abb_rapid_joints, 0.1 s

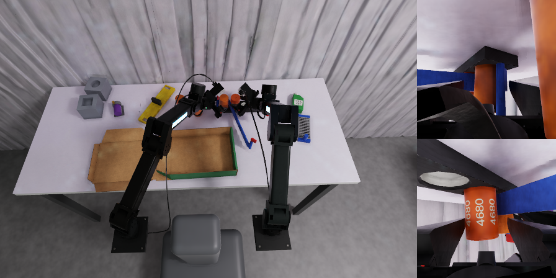R joints -6 151 103 1 -50 -35, 593 -171 65, 51 72 -46, -80 60 6, 61. L joints -24 166 134 -10 29 22, 592 -101 48, 42 -72 -56, 86 52 -2, 70. Camera -159 -43 1004, 50 1 -87, -1 -100 -2
T_ROB_R: MoveAbsJ [-6.1,150.6,103.1,0.6,-50.1,-34.7], vmax, fine, tool0;
T_ROB_R: g_MoveTo 60.7;
T_ROB_L: MoveAbsJ [-24.2,165.7,134.4,-10.4,28.6,21.8], vmax, fine, tool0;
T_ROB_L: g_MoveTo 69.8;

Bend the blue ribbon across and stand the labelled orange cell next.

T_ROB_R: MoveAbsJ [-8.1,145.4,99.0,0.0,-50.7,-37.1], vmax, fine, tool0;
T_ROB_R: g_MoveTo 60.9;
T_ROB_L: MoveAbsJ [-22.9,157.7,124.4,-5.8,31.4,22.8], vmax, fine, tool0;
